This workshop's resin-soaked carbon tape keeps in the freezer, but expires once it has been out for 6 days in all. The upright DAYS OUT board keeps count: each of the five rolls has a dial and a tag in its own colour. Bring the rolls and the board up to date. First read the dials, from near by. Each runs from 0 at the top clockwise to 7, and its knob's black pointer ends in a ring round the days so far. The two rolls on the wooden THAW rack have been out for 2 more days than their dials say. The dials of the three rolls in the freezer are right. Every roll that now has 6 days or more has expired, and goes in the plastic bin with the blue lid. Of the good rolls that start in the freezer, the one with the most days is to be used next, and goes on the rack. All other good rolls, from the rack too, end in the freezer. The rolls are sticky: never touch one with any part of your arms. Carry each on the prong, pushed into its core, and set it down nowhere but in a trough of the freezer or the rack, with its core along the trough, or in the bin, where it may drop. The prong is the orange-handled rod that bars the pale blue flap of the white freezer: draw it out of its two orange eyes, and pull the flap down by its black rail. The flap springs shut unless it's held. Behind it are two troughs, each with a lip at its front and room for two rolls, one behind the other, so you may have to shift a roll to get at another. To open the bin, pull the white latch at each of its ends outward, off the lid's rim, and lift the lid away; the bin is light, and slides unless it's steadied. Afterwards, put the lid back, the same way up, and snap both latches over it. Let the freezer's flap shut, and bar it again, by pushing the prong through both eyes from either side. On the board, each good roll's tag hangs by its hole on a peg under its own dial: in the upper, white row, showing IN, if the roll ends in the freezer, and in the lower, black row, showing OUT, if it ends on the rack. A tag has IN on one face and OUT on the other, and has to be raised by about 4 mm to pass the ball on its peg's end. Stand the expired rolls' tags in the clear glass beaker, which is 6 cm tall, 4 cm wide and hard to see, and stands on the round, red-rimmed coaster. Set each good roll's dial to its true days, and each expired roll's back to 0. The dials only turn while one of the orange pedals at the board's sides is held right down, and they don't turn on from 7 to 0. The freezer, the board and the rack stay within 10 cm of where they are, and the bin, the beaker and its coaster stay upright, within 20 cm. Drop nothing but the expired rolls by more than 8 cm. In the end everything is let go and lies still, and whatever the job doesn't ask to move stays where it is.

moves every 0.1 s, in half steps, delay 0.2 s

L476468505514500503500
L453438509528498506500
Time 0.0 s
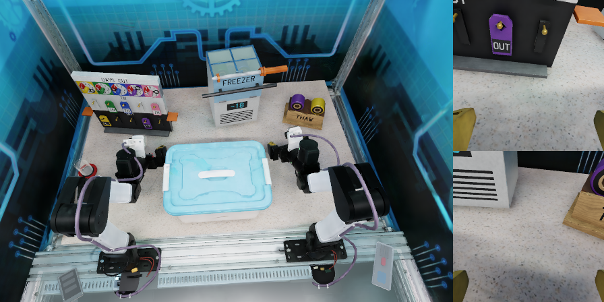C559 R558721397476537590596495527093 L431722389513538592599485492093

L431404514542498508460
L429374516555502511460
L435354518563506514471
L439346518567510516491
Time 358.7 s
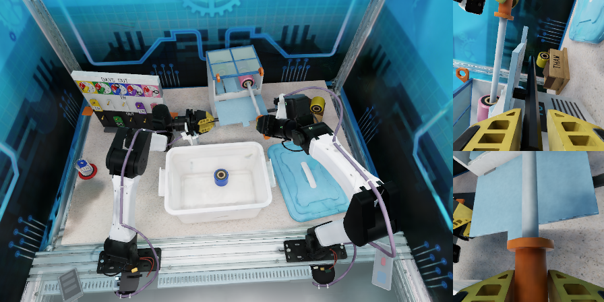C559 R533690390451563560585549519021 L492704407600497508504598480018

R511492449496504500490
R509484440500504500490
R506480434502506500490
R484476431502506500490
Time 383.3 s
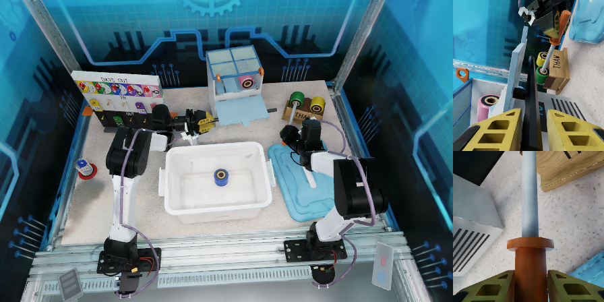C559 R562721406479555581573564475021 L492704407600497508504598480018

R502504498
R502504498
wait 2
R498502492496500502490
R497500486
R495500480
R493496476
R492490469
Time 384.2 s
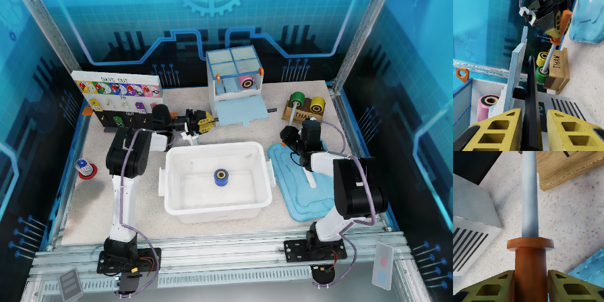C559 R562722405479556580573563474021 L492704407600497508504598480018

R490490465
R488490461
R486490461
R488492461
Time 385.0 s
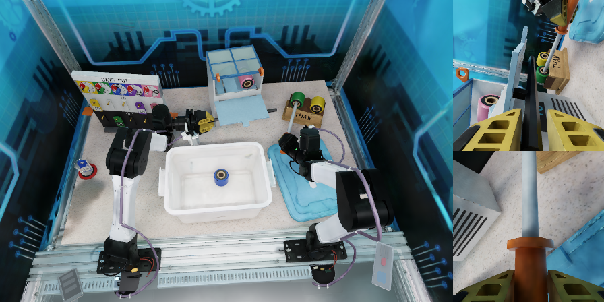C559 R559723396479556580573563475021 L492704407600497508504598480018

R487494445
R499478440496502496490
R513462443496502492490
R551444445493502478490
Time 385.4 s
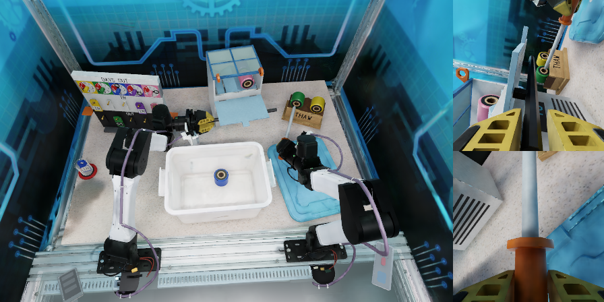C559 R556722389478556580574563476021 L492704407600497508504598480018

R582440441488500465490
R590466435478502457490
R572484434474498456490
R548506433472496460490
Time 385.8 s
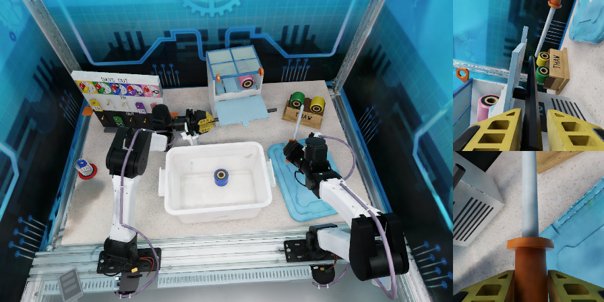C559 R566711383487556582579555474021 L492704407600497508504598480018

R533512446476496471490
R529508458483502475490
R526504465491506477490
R519496475495506482490
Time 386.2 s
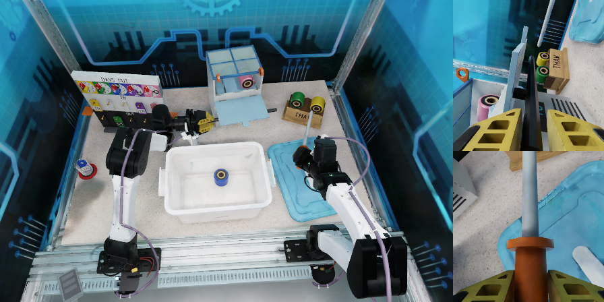C559 R571714375494566575587540471021 L492704407600497508504598480018

R515494489497504488490
R508500496496500492490
R506500502496498496490
R506500504
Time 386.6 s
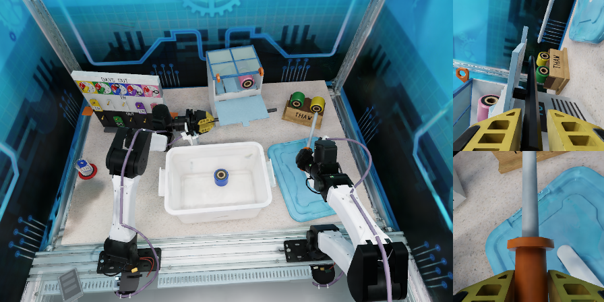C559 R573713374499566575588536469021 L492704407600497508504598480018

R505496510
R507492514500500498490
R509488519
R507482518
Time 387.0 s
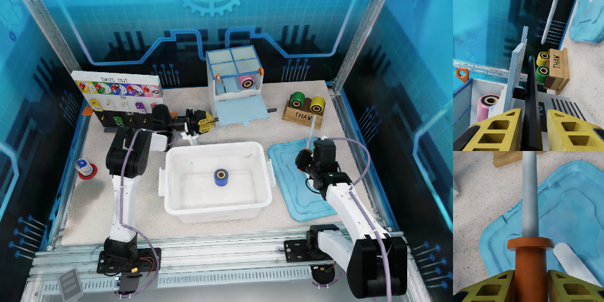C559 R574716374500569572589533468021 L492704407600497508504598480018

R505474516506500500490
R501470514506498500490
R499470514506498500490
R499470514508498500490
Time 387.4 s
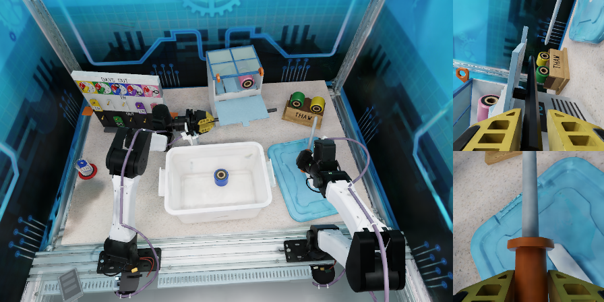C559 R575718375501570571589532467021 L492704407600497508504598480018

R499470514508498500490
R499474510506498500490
R500482506
R500492500
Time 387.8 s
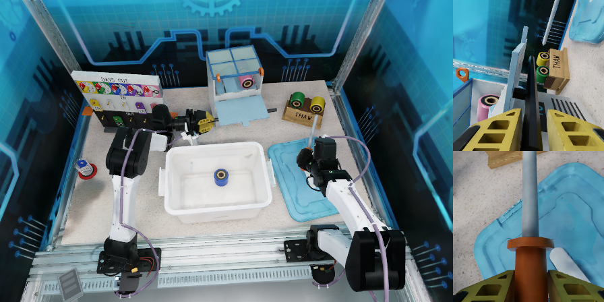C559 R575715376501569573589533468021 L492704407600497508504598480018

R498500496
R498500496
R500502496
R500502496
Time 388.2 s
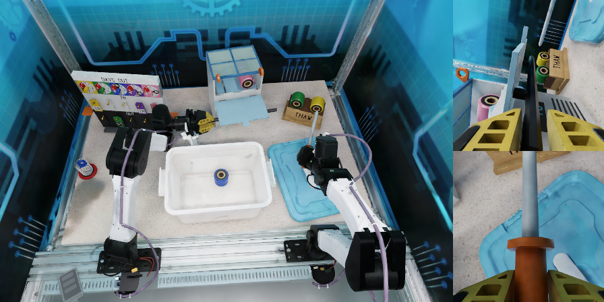C559 R575714377500568574589533469021 L492704407600497508504598480018

R500502496
hold
R500502496
R500504496
R500504496
R500504496
R500504498
hold
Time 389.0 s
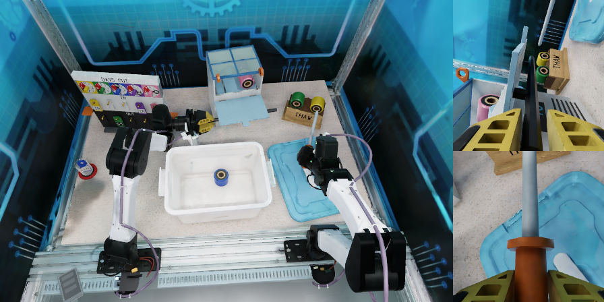C559 R575714377500568573589533469021 L492704407600497508504598480018

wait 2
R501502512502500500490
R505502524504498500490
R506508534
R510508543
R507502545508498500490
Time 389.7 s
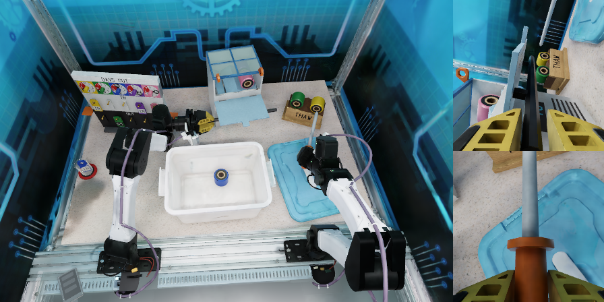C559 R576716377500570572589533468021 L492704407600497508504598480018

R507496547510500501490
R505492544512500499490
R506492540512500499490
R506492536512500499490
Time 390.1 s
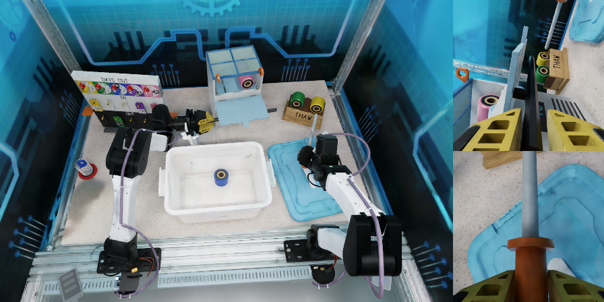C559 R577719380500571570589532467021 L492704407600497508504598480018

R506494534510500501490
R506496534510500501490
R504498534510500501490
R504498534510498501490
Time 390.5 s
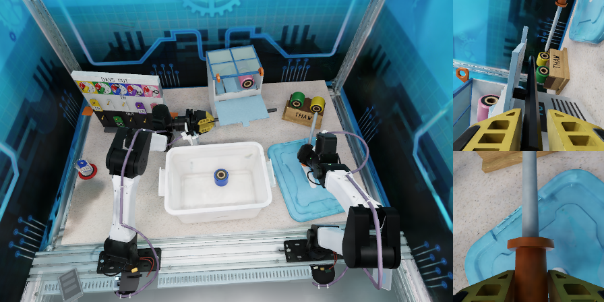C559 R578721382500571571589532467021 L492704407600497508504598480018

R504498534510498501490
R506500530508500500490
R504502528506500498490
R502498526508500498490
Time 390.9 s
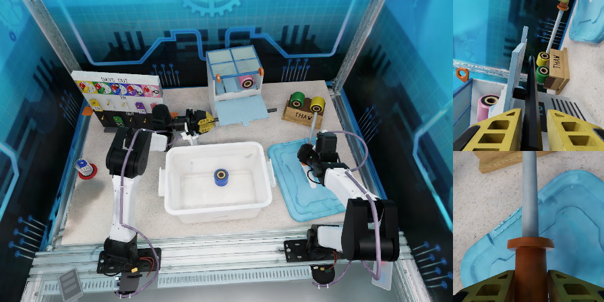C559 R579723384500571571589532467021 L492704407600497508504598480018

R503494524508500498490
R503492522508500500490
R503492520506500500490
R503492520506500500490
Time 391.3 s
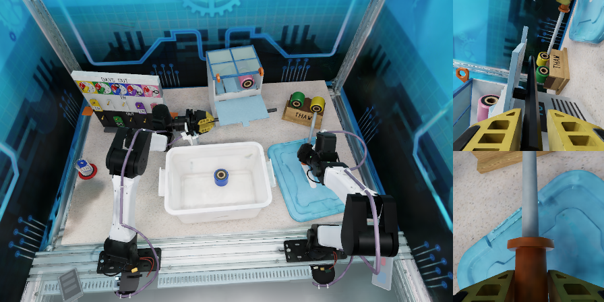C559 R579723385500571571589532468021 L492704407600497508504598480018

R501492520508500500490
R501492516506500500490
R501494510
R500496506
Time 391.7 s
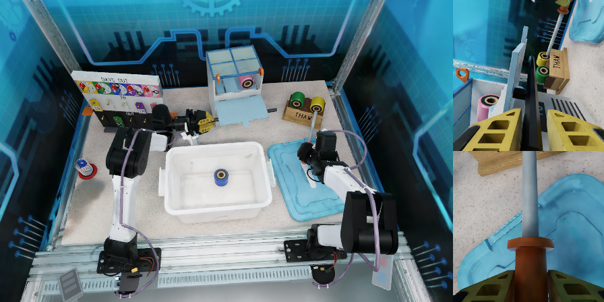C559 R579723387500569572589533468021 L492704407600497508504598480018

hold
hold
hold
hold
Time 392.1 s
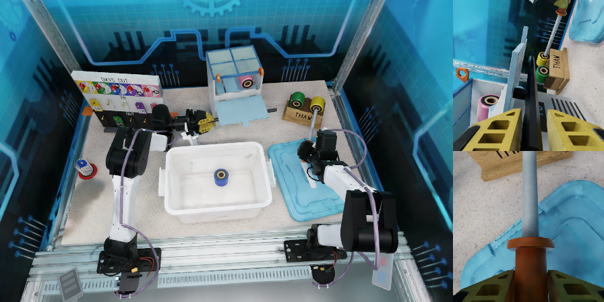C559 R579722388500568573589533468021 L492704407600497508504598480018

R502500504
R501500510
R503500514
R505500514
R507500512
R509500513
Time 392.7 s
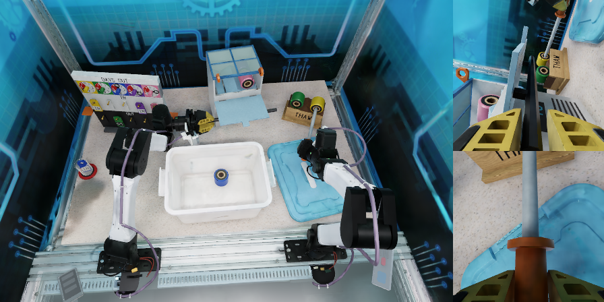C559 R579722390500569573589533468021 L492704407600497508504598480018

R506500508
R504500504
hold
hold
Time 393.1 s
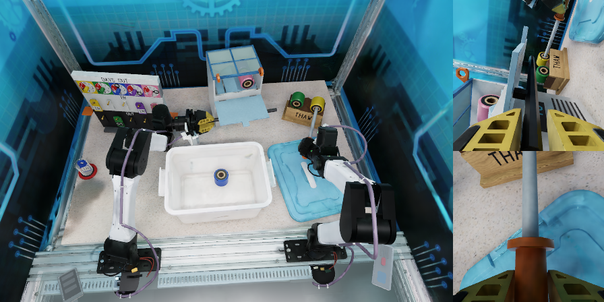C559 R580722391500569573589533468021 L492704407600497508504598480018

hold
R503500510
R507498518
R508498527
R508500527
R509500525
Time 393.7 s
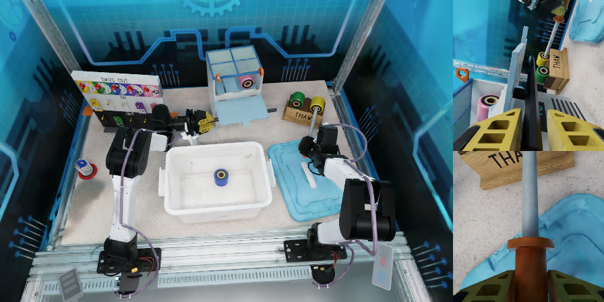C559 R581722394500569573589533468021 L492704407600497508504598480018

R509502525
R509502525
R509502525
R505502514
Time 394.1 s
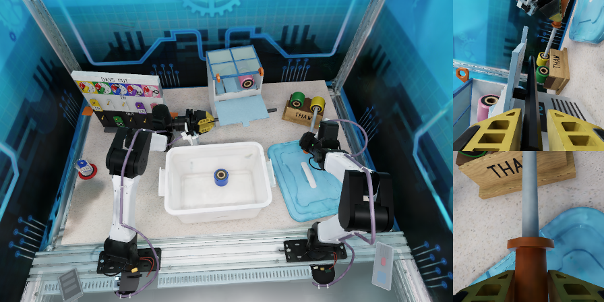C559 R583722398500569573589533468021 L492704407600497508504598480018

R502504502498498500490
R500498494496498500490
R498492492494498500490
R499478488492500500490
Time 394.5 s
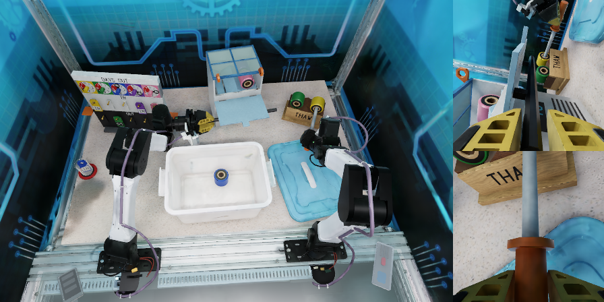C559 R583722400500568573589533468021 L492704407600497508504598480018

R497470482492500500490
R497448480
R495428480
R489408477502498500490
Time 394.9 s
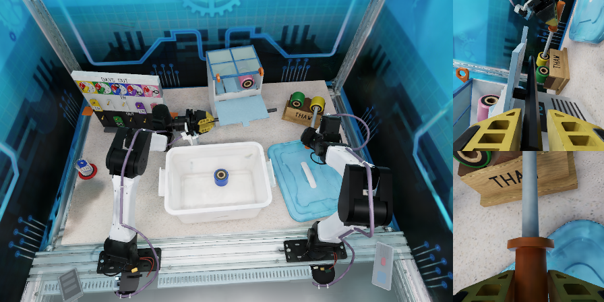C559 R583720400500570571589533468021 L492704407600497508504598480018

R486400471
R471408454500494504490
R459416442496490506490
R438426426493484510490
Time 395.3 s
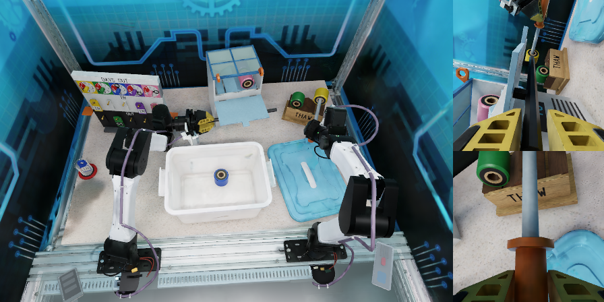C559 R583705400500567574589534469021 L492704407600497508504598480018

R421432415491478512490
R417442413491476512490
R421452415491478512490
R434464426491482510490
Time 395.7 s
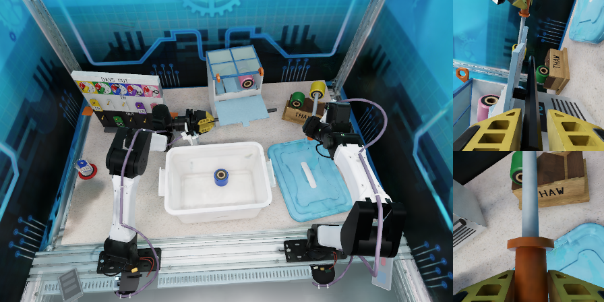C559 R574692391491567574591536479021 L492704407600497508504598480018

R434468430491480512490
R432464432493478512490
R435464438497480512490
R430462438499478512490
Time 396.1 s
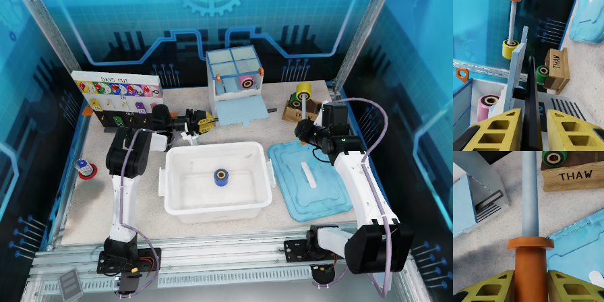C559 R564687383480568571592538488021 L492704407600497508504598480018

R426464438501478512490
R433470444499480512490
R429474450499482512490
R424478456499484512490
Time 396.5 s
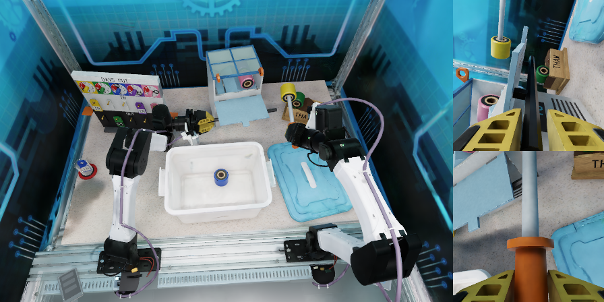C559 R553682377468566568591542502021 L492704407600497508504598480018

R444484465499490510490
R447486475500496508490
R443486483502500506490
R427486486504500506490
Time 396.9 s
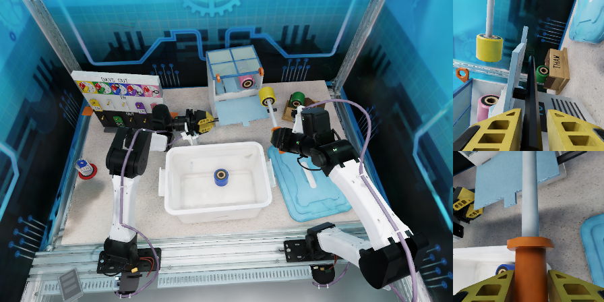C559 R542681372459565563588546510021 L492704407600497508504598480018

R416486491504498508490
R420486503506502508490
R421482507507504510490
R427478510508504508490
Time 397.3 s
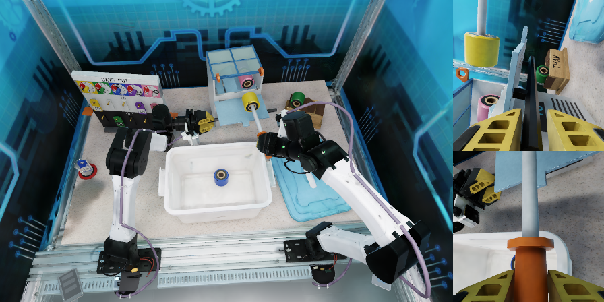C559 R528683368453567558587547516021 L492704407600497508504598480018

R435478510508502508490
R459478518508504508490
R477480521508506506490
R489482523508508506490
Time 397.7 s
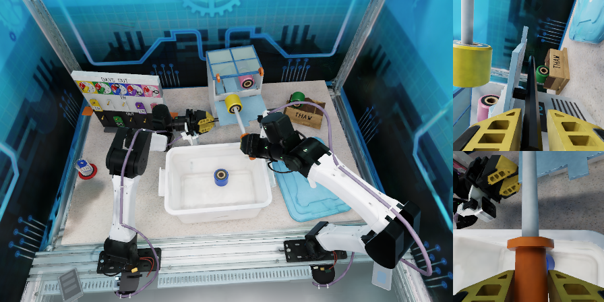C559 R517683367450566556585548520021 L492704407600497508504598480018

R490480525508506504490
R492482528508506504490
R494482530508506504490
R494482530508506504490
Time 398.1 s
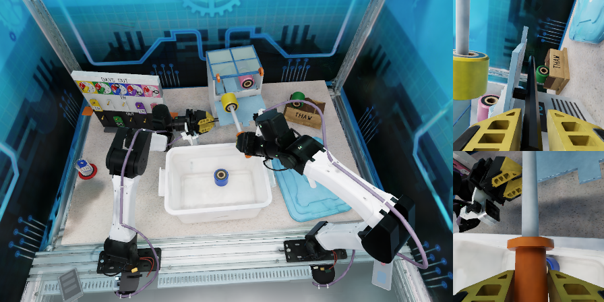C559 R515684370450566556585548520021 L492704407600497508504598480018

R496482530508506504490
R494482530508504504490
R494482530508502504490
R494482530508502504490
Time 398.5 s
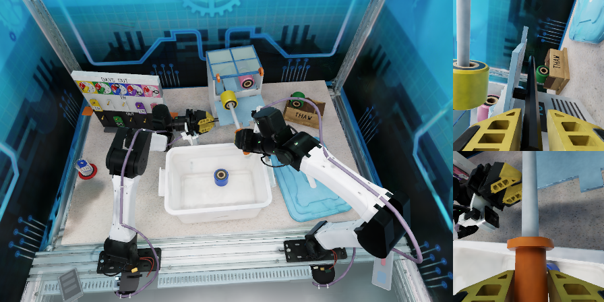C559 R514684373451566557586548519021 L492704407600497508504598480018

R494482530508502504490
R490482527508500504490
R490482525508500504490
R491482521508498504490
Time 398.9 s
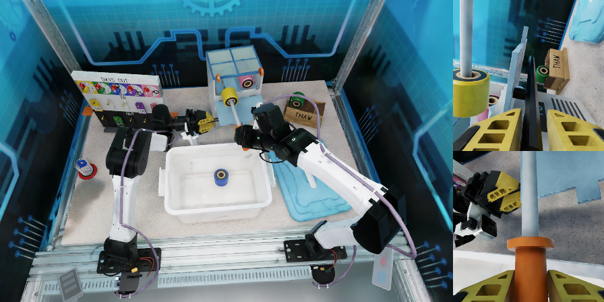C559 R514684377451566557586548517021 L492704407600497508504598480018

R493482522508500502490
R495482524508500502490
R495482522506500502490
R495484518506500502490
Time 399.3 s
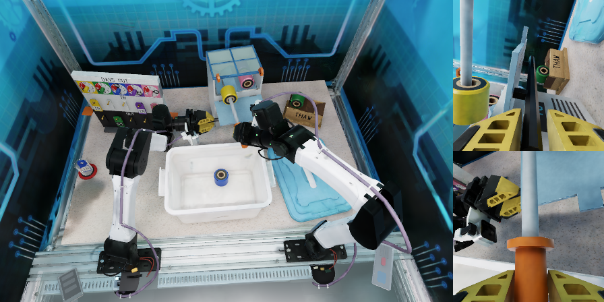C559 R513684379451566557586548517021 L492704407600497508504598480018

R495484510506500502490
R496484506506500502490
R498486506506500502490
R498484506506500502490
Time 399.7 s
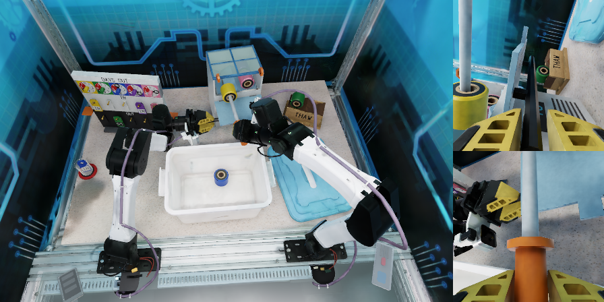C559 R513684381452566558586548517021 L492704407600497508504598480018

R496486504506500502490
R498488504
R498492502
R500494500
hold
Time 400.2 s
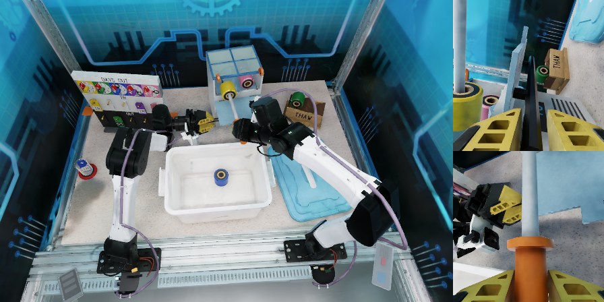C559 R512683382451564559585549518021 L492704407600497508504598480018

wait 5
R497496510
R493496522502498502490
R490496533
R490508541
R489512545
